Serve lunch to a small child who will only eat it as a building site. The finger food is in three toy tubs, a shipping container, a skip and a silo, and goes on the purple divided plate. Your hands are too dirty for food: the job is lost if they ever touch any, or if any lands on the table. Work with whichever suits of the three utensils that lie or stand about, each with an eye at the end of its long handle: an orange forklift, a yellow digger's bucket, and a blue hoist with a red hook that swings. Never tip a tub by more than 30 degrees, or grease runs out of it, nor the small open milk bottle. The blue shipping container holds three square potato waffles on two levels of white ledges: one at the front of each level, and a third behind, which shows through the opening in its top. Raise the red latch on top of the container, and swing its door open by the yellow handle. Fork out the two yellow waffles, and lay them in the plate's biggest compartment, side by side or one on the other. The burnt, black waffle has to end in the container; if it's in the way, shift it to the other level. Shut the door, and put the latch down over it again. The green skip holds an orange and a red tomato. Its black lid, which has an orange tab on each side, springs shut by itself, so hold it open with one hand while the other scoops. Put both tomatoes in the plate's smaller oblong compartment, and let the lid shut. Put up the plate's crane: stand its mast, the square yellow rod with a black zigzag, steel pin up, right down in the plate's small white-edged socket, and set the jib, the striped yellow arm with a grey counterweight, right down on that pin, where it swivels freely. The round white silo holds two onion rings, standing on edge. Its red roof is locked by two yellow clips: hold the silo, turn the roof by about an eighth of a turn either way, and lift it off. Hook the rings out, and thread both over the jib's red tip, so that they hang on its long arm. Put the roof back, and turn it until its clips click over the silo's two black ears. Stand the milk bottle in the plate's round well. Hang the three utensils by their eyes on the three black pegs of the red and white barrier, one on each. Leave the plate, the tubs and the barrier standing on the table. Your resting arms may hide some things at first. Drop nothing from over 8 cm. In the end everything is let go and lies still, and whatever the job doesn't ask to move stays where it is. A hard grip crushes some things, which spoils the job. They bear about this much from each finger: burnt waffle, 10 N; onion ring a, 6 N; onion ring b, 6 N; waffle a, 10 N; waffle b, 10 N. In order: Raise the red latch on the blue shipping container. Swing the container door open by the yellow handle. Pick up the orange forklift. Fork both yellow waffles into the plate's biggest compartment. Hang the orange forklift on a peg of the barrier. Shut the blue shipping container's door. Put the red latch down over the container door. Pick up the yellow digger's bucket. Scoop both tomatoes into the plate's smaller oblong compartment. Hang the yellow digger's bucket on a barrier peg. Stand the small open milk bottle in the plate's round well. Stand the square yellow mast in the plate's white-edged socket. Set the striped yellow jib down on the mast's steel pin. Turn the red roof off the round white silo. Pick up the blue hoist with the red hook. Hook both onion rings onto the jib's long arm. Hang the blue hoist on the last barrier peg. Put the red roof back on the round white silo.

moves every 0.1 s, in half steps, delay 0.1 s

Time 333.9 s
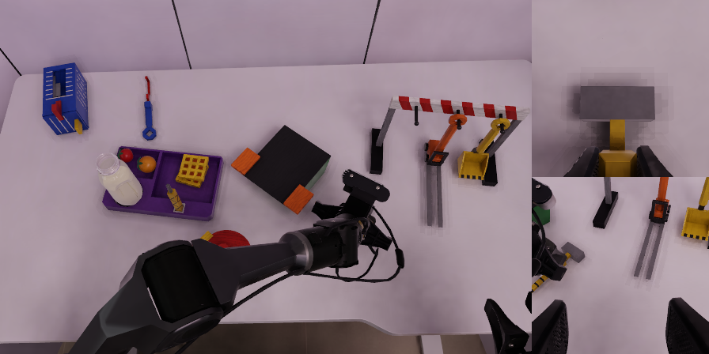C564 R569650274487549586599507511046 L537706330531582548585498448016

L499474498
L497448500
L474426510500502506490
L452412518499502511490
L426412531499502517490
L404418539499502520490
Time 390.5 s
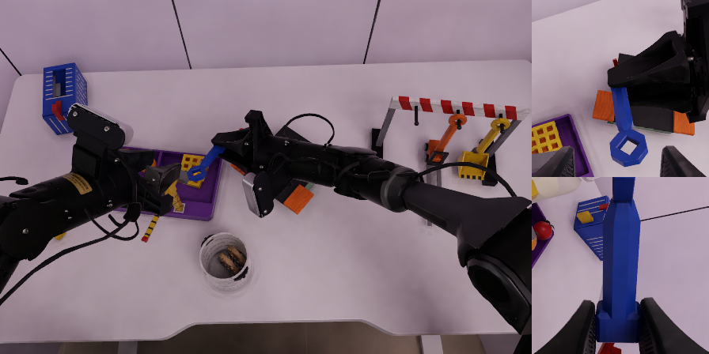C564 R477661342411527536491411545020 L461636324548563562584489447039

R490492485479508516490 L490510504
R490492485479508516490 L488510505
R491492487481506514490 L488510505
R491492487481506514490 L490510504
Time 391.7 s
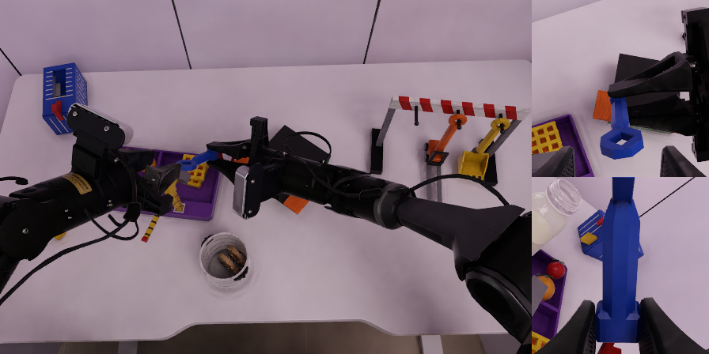C564 R474661337411521541517432571020 L461636324548563562584489447039

R489490488481506514490 L493510504
R489488488479506516490 L491510505
R489488488479506516490 L490510504
R489490488482506516490 L490510504
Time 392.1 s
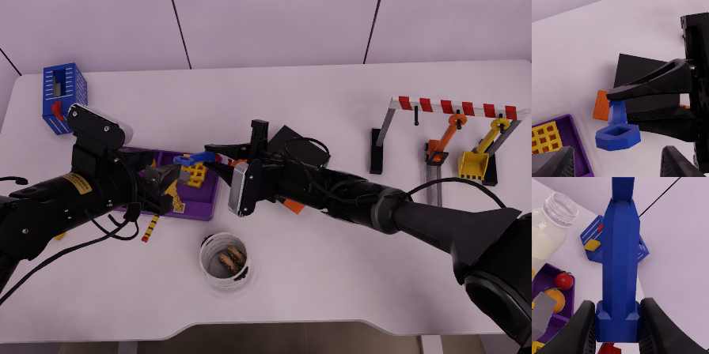C564 R473661336412520542524441577020 L461636324548563562584489447039

R489490488482506516490 L491510505
R489490488482506516490 L491510505
R489490488481504514490 L490510504
R489490488481504514490 L490510504
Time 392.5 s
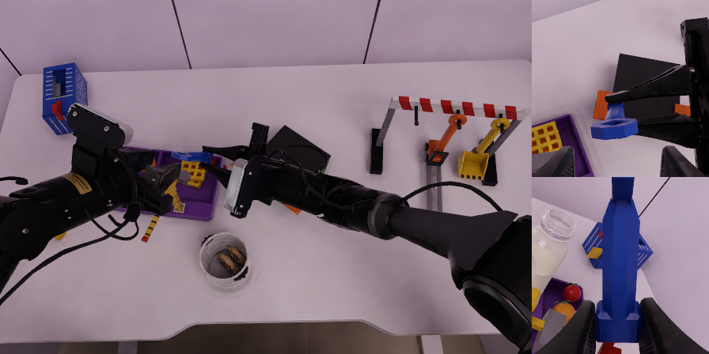C564 R471660334412518544531452582020 L461636324548563562584489447039

R489490488480504517490 L491510505
R489490488480506517490 L493510504
R489490488482506516490 L490510504
R489492488481506514490 L490510504
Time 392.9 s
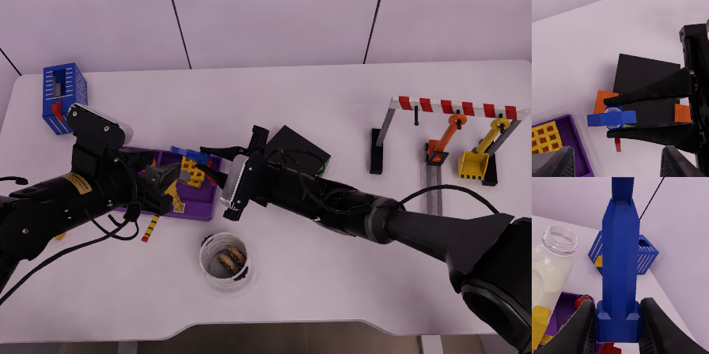C564 R470659333412515546539466586020 L461636324548563562584489447039

R489492488481504514490 L491510505
R489492488482504516490 L493510504
R491492489482506516490 L490510504
R489492488482506516490 L490510504
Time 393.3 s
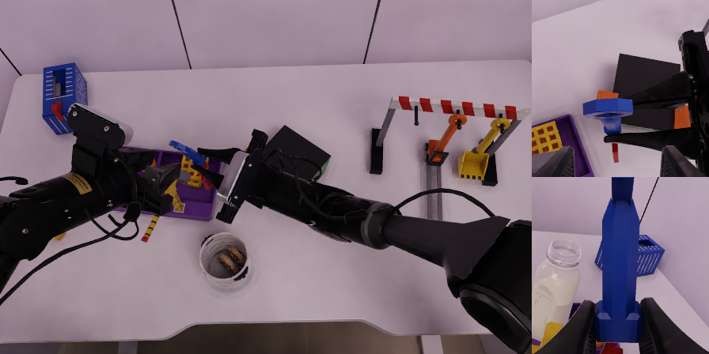C564 R469658332413514547544477587019 L461636324548563562584489447039

R489494488481504514490 L490510504
R489494488482504516490 L491510505
R491494489482504516490 L490510504
R489494488482504516490 L490510504
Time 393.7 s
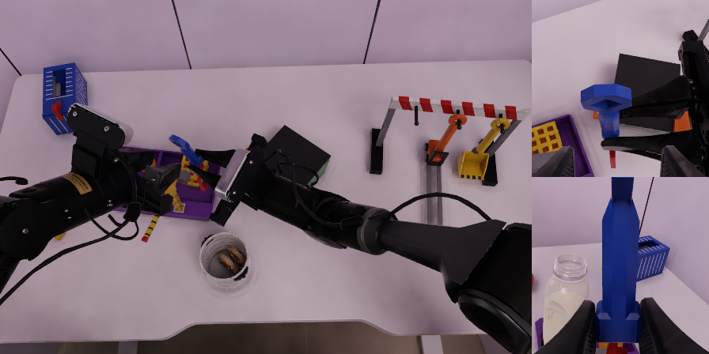C564 R467657330414512549548490587019 L461636324548563562584489447039

R489496488481506514490 L490510504
R489496488481506514490 L491510505
R489496488481504514490 L490510504
R492498491488502511490 L490510504
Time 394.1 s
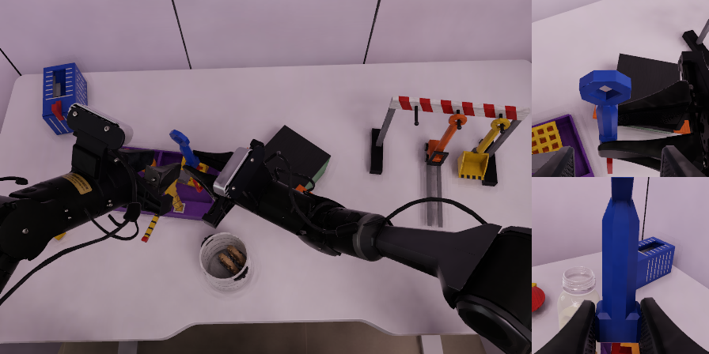C564 R466656329415510551552505585019 L461636324548563562584489447039

R493500492494500505490 L488510505
R495500494 L490510504
R496502493 L491510505
R496502493 L491510505
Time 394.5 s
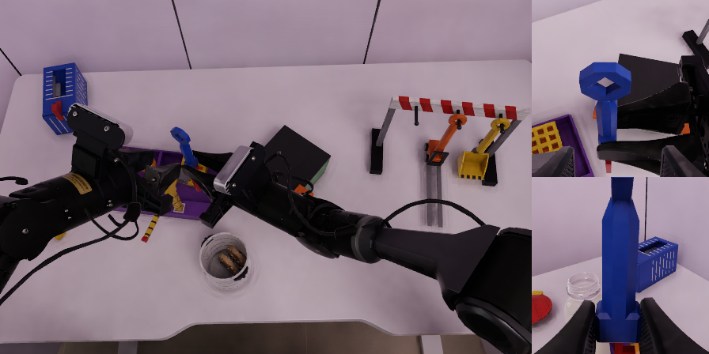C564 R465656329415510552552508585019 L461636324548563562584489447039

R496502493 L490510504
R495500494 L490510504
R495500494 L491510505
R496500495 L493510504
R496500495 L493510504
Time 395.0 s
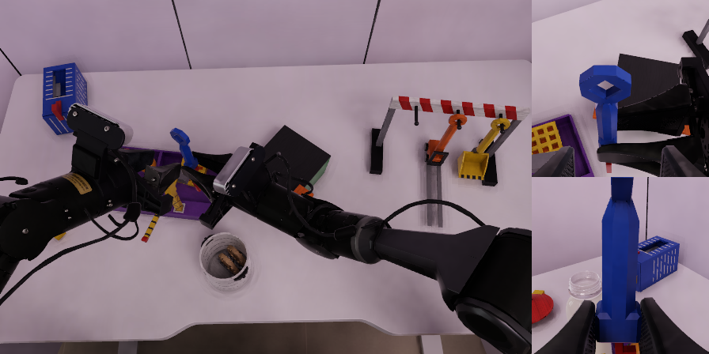C564 R465656328415509551552508585020 L461636324548563562584489447039

R497500497 L490510504
L488510505
L490510504
L491510505
L491510505
L490510504
L493510504
L493510504
L490510504
L488510505
L490510504
L493510504
L491510505
L490510504
L490510504
L499524520498496504500
L504534531498496504500
L505540539497496505500
L508542536497498505500
L505538530497498505500
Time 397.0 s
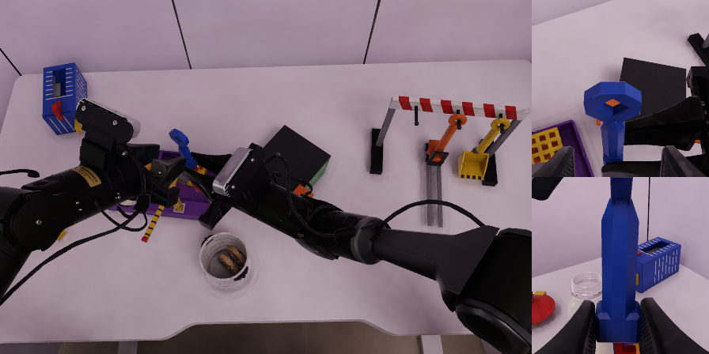C564 R465656328415509551552508585020 L463639329547563562584489448039

L504534526497498505500
L503530521
L499524514
L499522514
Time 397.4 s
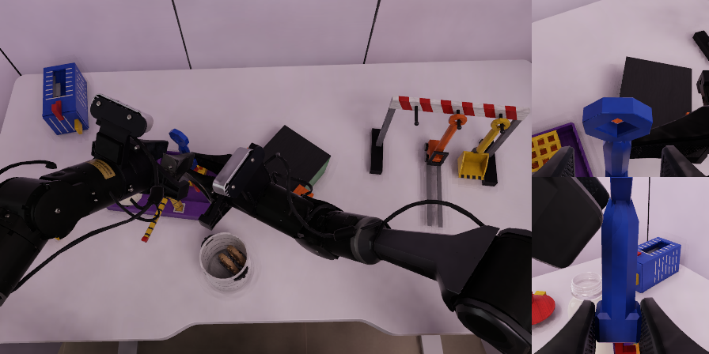C564 R465656328415509551552508585020 L464642331546564562585490448039

L502522514
L503524516
L503524516
L499520514
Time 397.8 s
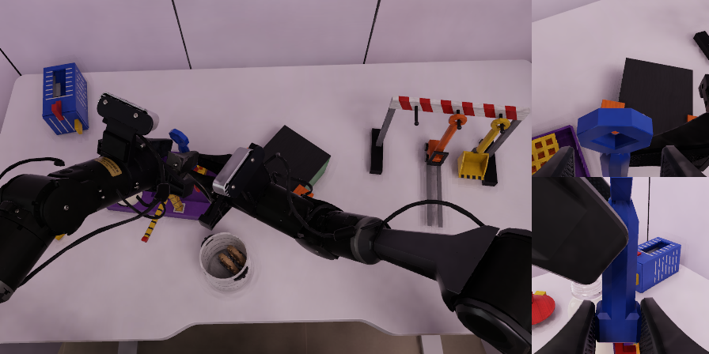C564 R465656328415509551552508585020 L466643332546564562585490448039

L495518510
L495516507
L494514505
L494514505
L494514505
L494516505
L494516505
L494514505
L492516507
L492516507
L492516507
L494516505
L494516505
